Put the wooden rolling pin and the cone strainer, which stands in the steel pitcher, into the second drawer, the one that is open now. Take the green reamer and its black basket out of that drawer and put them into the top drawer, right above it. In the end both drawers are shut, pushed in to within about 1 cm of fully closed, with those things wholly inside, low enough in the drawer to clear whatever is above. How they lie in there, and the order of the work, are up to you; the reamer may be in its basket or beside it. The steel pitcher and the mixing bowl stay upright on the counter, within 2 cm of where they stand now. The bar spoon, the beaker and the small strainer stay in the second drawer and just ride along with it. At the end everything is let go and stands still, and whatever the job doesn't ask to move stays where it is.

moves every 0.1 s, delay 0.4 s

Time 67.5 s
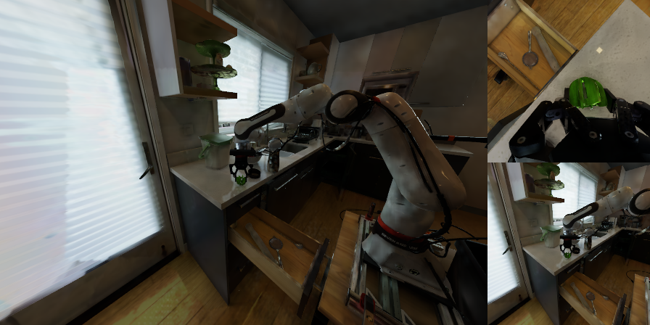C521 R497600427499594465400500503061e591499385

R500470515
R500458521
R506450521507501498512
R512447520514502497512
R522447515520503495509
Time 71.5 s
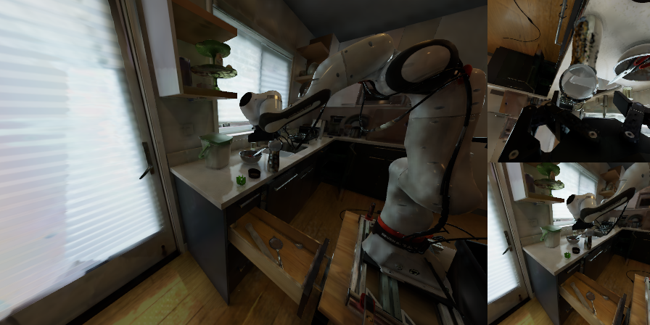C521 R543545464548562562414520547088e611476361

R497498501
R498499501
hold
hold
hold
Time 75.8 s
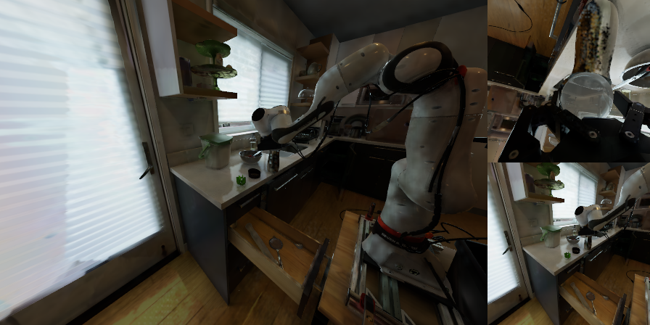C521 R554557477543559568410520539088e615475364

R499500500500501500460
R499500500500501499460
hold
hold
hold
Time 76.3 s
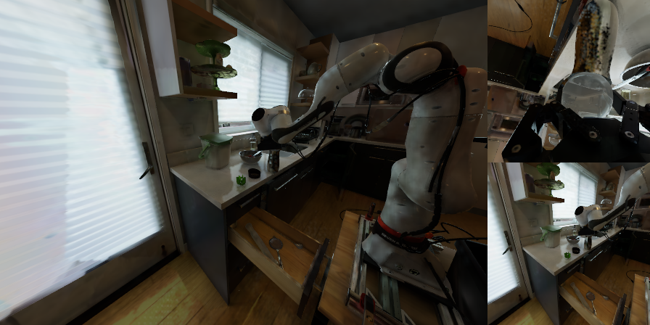C521 R554557477543559568410520539077e615475364

R499500502
R498494502
R497487502500500501490
R496474501
R496464500
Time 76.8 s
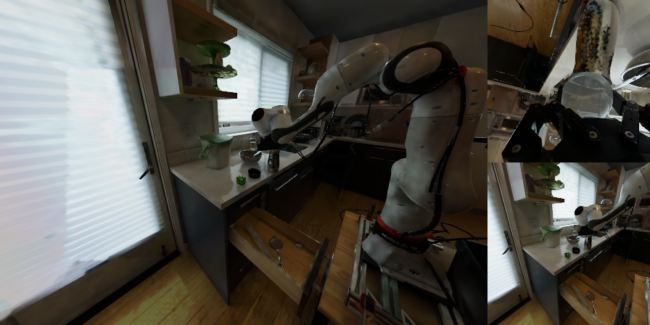C521 R554557476544559568411521540077e614475364

R497454499499499502490
R498448497498499503490
R500445495498499503490
R501444495497499503490
R502445494497498503490
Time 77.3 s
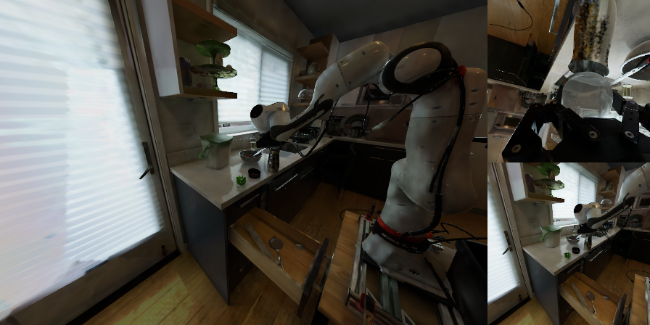C521 R553551478544558569411519541077e615475364

R502446494497498504490
R503447494498498504490
R504447494498498504490
R503463494497498503490
R502479495497498501490
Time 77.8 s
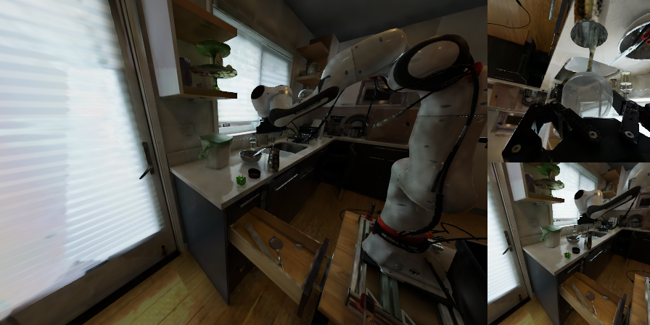C521 R552531478542558569410515542077e618473361

R502492496497498500490
R501499496497499500490
R501500497497499500490
R501500497497499500490
R501499498497498500490
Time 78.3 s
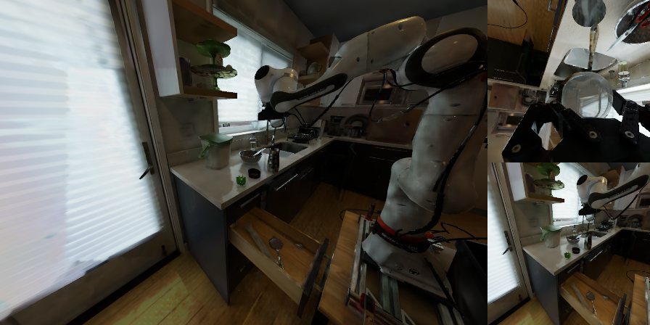C521 R552516477539559570410511542077e622472358

R501498498
R501498499
R502498500
R502499501
hold
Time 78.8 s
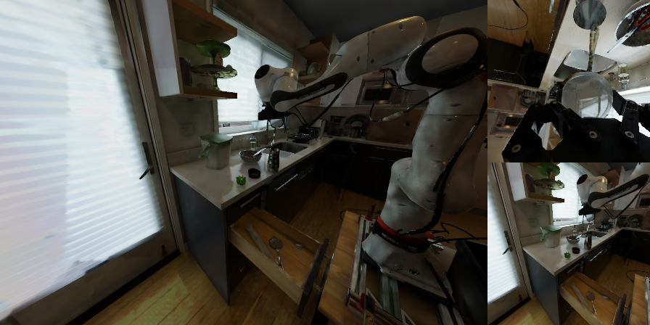C521 R552517477539561569409512541077e622472358

R501501501
R501502501
hold
hold
R501498493499501499490
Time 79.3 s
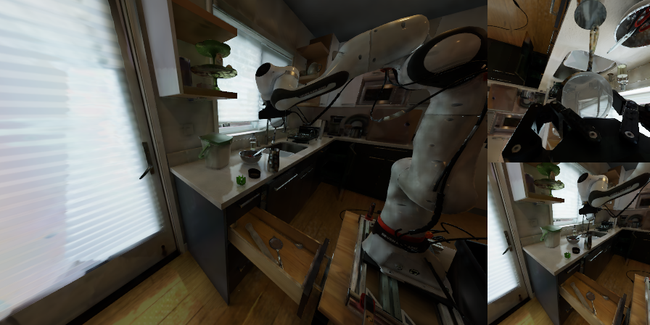C521 R552516476539561569409512540077e623472358

R501495484498501498490
R504493470496502497490
R505491457494503496490
R504492462495502497490
R504501461495502497490
R507513461494502497490
R509523458493503496490
R508520466495502496490
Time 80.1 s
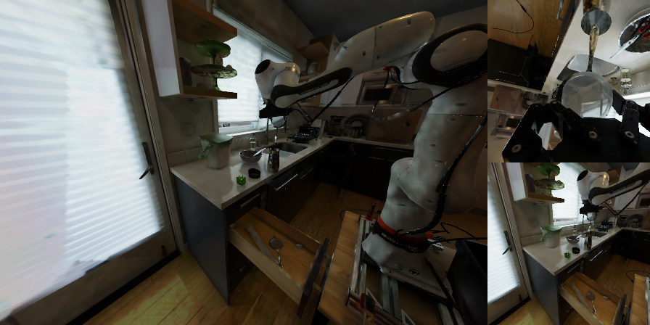C521 R554515470541563565410516541077e624471356

R508524468495502497490
R509529470495503497490
R510536468494504498490
R509530474496504498490
R508532474496504499490
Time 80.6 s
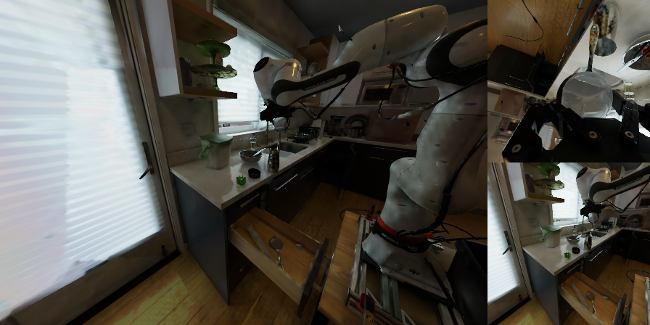C521 R555519457545567559412523541077e626471354

R509534474495504499490
R509539473494504499490
R508531478496504499490
R506533478496504499490
R505535478496503500490
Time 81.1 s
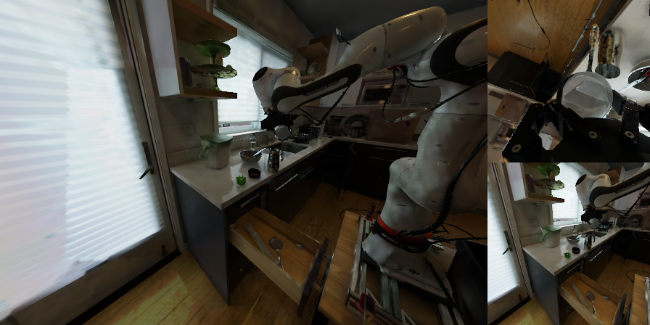C521 R556532449548571552413530540077e626470353

R504541477495503500490
R502535482497503501490
R502537483496503501490
R501539482495503501490
R502544480494504501490
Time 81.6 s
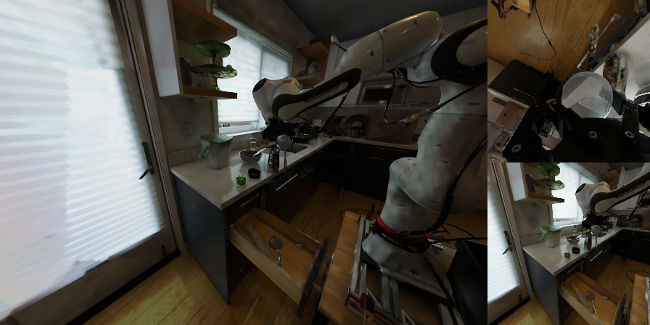C521 R559544441551575543415536539077e626470353

R501537485496504501490
R502538485496504501490
R502540485495503501490
R503545483494504501490
R503537487495503501490
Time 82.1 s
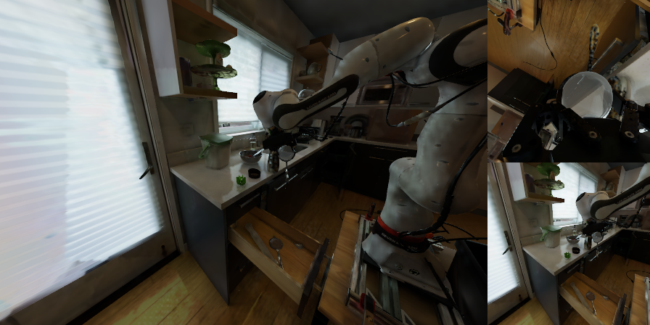C521 R560558434552578535416539537076e625471353

R503539487495504502490
R503540485494504502490
R504544483493504502490
R504537487494503501490
R504538486493503501490
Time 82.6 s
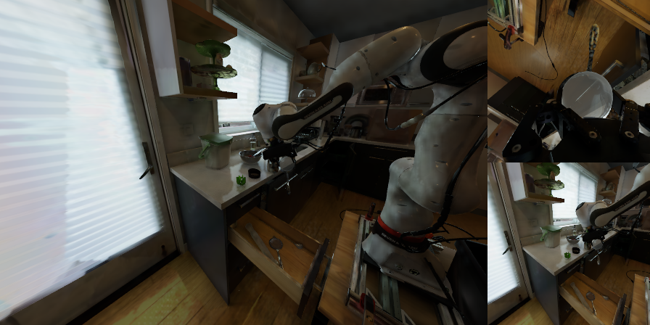C521 R561572428552581527416542534076e622471355

R504540485492503502490
R504544483491503502490
R505536487493502502490
R505537486493502502490
R505539484492501502490
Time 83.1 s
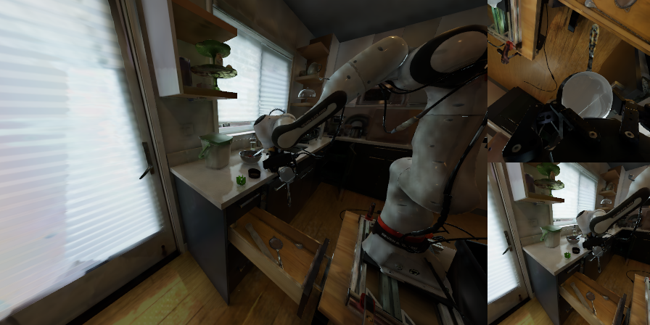C521 R562586422551584517416544532076e619472357

R505543481490502503490
R505536484492501502490
R505538484491502502490
R505539482491502502490
R505543479490502503490
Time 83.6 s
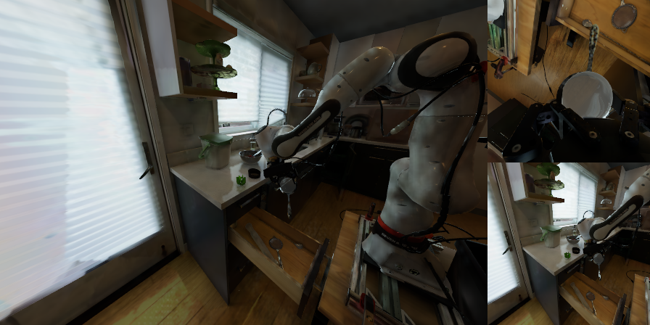C521 R563600415548587507415544529076e616474360

R505536483492501502490
R505537482491501502490
R505538480490502503490
R504541476489502504490
R505535480491502503490
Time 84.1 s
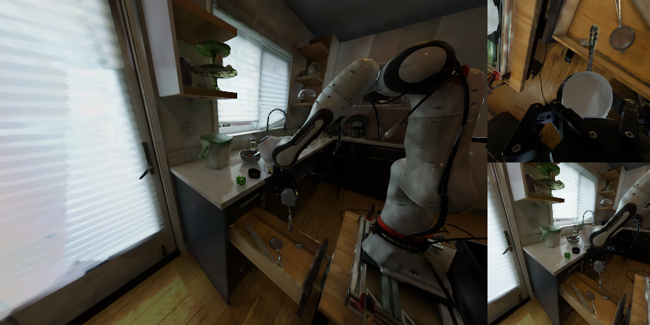C521 R563614409545589495414544525076e611476363

R505535478491501503490
R504536474490501503490
R504539470488502504490
R504533475490501503490
R505533473490502503490
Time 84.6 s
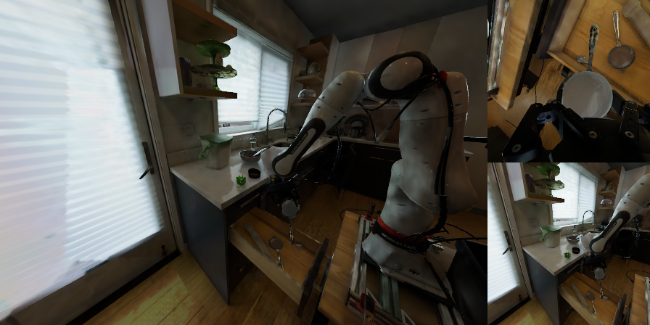C521 R564627402540590483412543521076e606480367

R504533470489502504490
R504535465488502505490
R504529471490501504490
R504530470490501503490
R503531468489502504490
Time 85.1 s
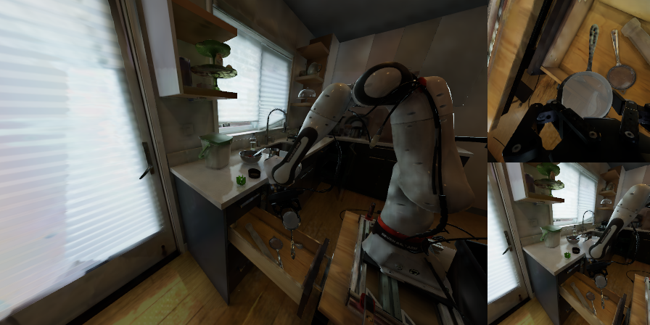C521 R565639393535589471410540517076e601484372

R503532465489502504490
R504525473491502503490
R504526483495501501490
R503525491
R501525494
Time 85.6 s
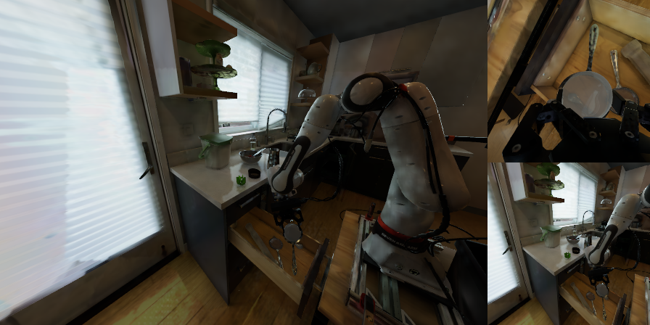C521 R565649382528586458408536513076e597489377

R499523495
R498521496
R498518496
R498516496
R498515497
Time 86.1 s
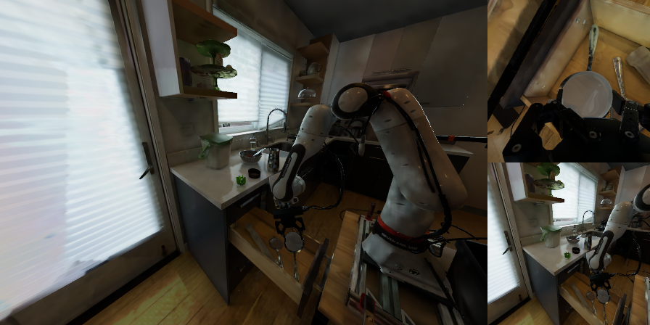C521 R566658378526585454407534512076e593495382

R498514497
R499514497
R499511496
R500509496
R500506497
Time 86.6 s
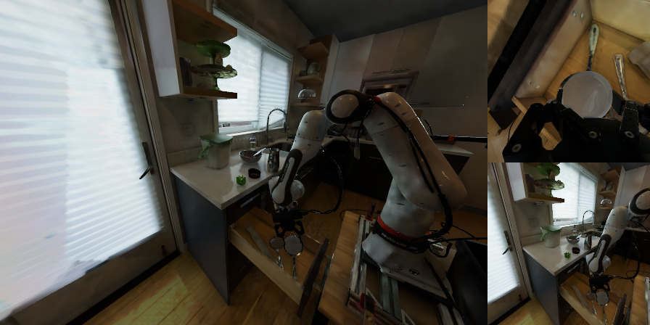C521 R566663377526585454407534511076e590499384

R499504497
R499504497
R500504497
R500503497
R500503497
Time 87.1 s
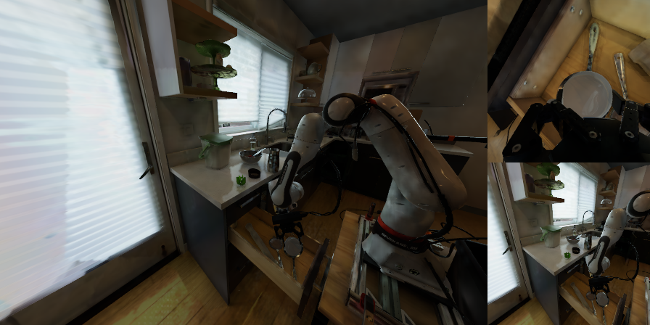C521 R566666377526585454407534511076e589501386

R499501498
hold
hold
hold
hold
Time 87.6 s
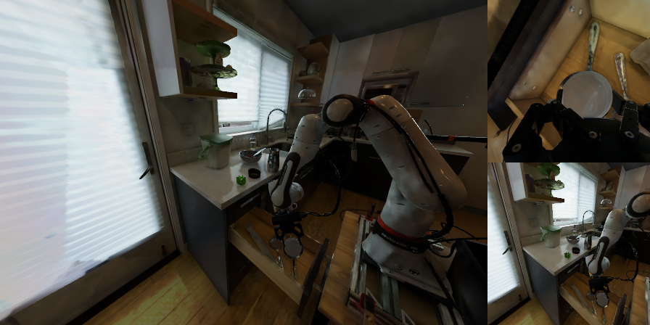C521 R566667377526584453407535511076e589502386

hold
R501498500500500499514
R501498500500500499512
R501498500500500500512
R501498500500500500506
R499491504
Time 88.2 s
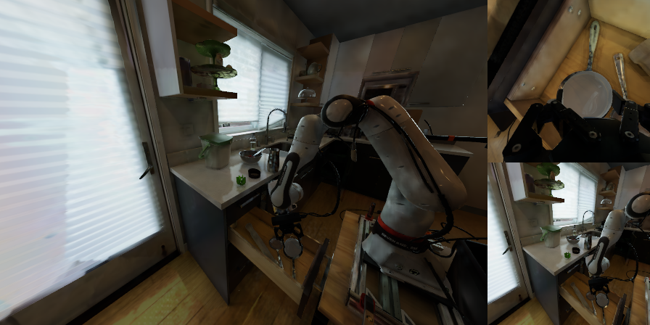C521 R566667377526584453407535512076e588503386

R497484508
R493471515
R490459522
R489448521502494501500
R490442517504489502500
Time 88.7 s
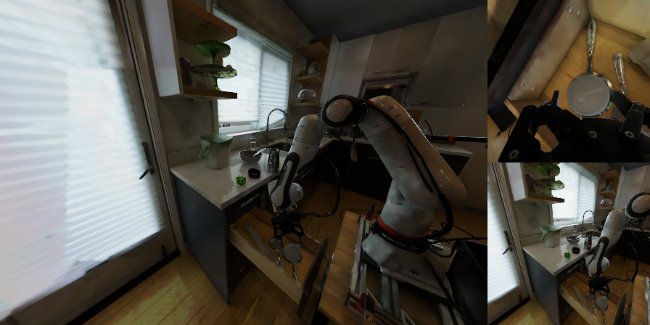C521 R565666377526584453407535512088e589502386

R494443499507482504460
R497446482509477505460
R502451464509473506460
R506454454508471507460
R509460454506472507460
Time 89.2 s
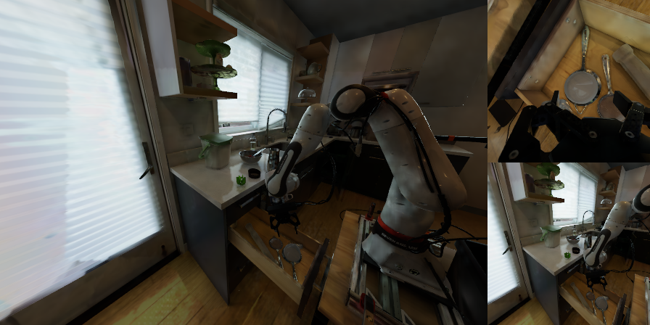C521 R559653383526585454406533509086e594494381

R510466458505474508460
R511474469504478508460
R511480470503478508467
R510483469502477509478
R509486471501479508488
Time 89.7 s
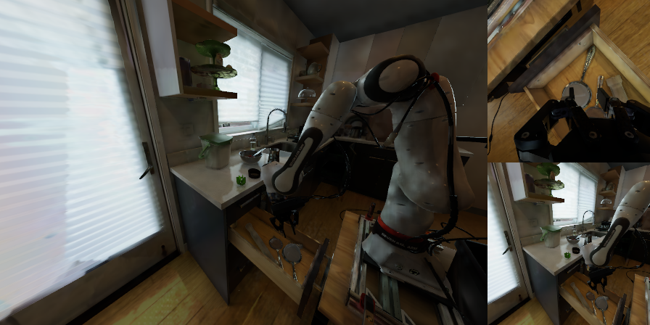C521 R555637369531590468405527483038e601482366

R508489466499479509500
R508491462498479510500
R507493466497481509500
R509498464496480509500
R510502462494479509500
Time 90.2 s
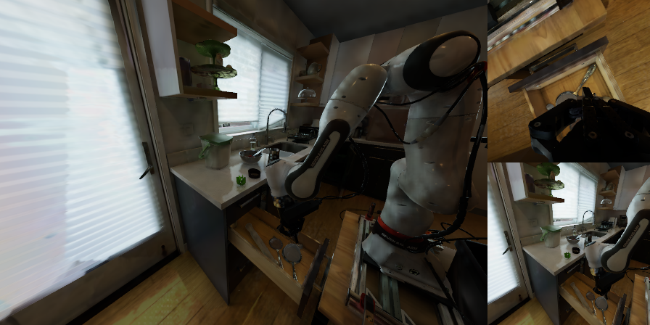C521 R557630355531592476410520461000e609476356

R509504469495482509500
R511512469495483508500
R512519470495484508500
R512522472495485507500
R513533477496489505500
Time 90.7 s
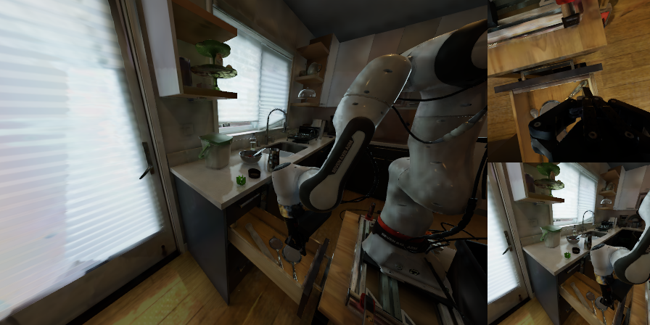C521 R558629340529593478420510441000e612474350

R513541483497493503500
R513546487498496502500
R510541491498497502500
R509538493499497502500
R507533496499497502500
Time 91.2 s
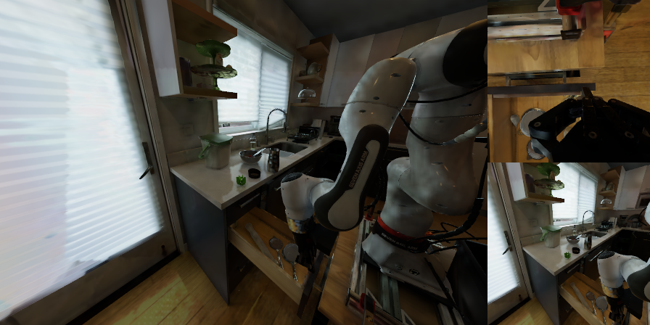C521 R562635329526594477429503429000e608476349

R506529497500497502500
R504525498500496502500
R503522499501496502500
R501518500501496502500
R500516501501496502500
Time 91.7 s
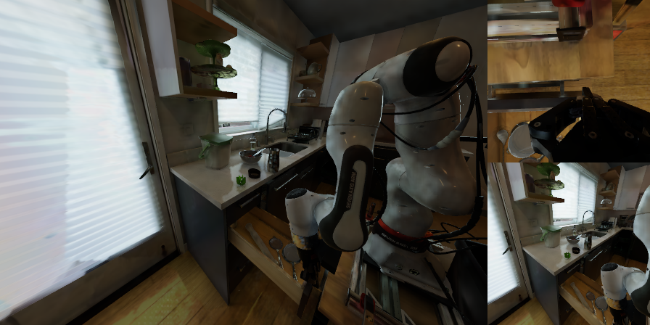C521 R566648325526594475429501429000e596482353

R499515501500496502500
R499514501500496502500
R499515501500496502500
R499513502501496502500
R499510503501496502500
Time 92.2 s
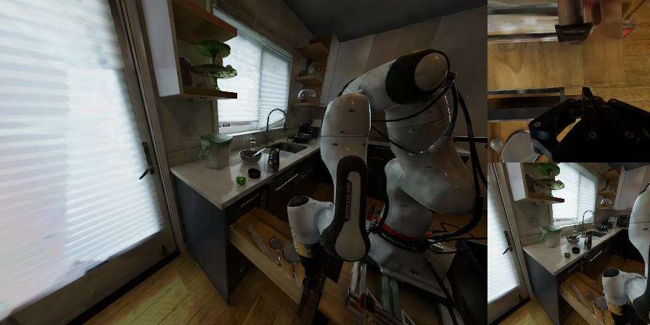C521 R568654324526593475429501429000e590487354

R498507503501496502500
R498505503501496502500
R498504504501496502500
R498504504501496502500
R499504503501497502500
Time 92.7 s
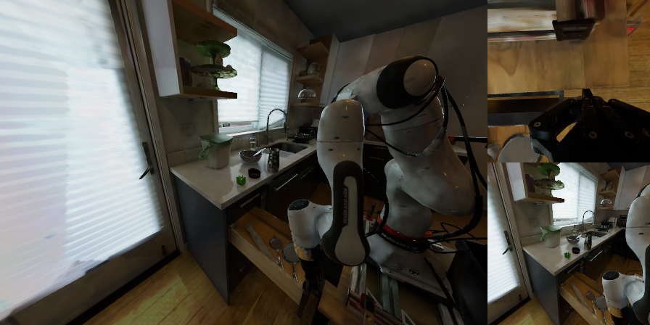C521 R569657323526593475429501429000e587489355

R499503502
R500502501
hold
hold
hold
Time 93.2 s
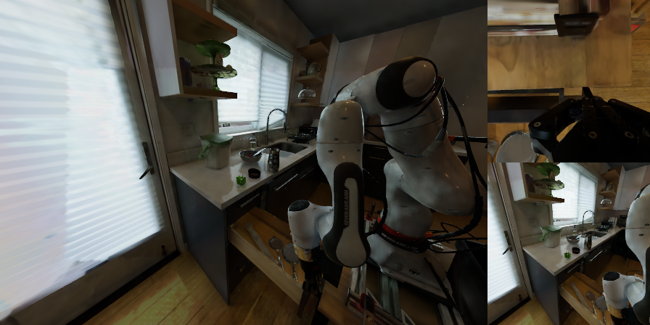C521 R568658324525594477431500428000e586490354

hold
R495499505499497499500
R490499509498494499500
R482499517497490497500
R474499524497487497500
R464500533497484497500
